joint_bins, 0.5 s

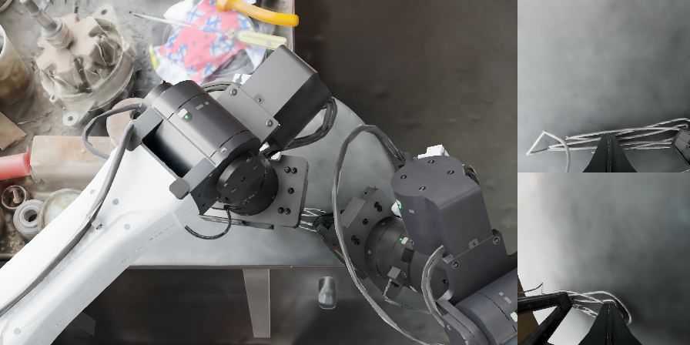R joints 30 49 49 -44 -16 71, 204 -59 213, 46 58 -67, -35 -57 -74, 0. L joints -44 91 93 -80 3 -34, 222 1 219, 12 -20 -97, -19 -97 18, 0. Camera -12 -4 897, 37 2 -93, 1 -100 -2

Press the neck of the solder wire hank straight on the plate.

128 128 128 128 128 128 0 119 139 161 110 117 120 0
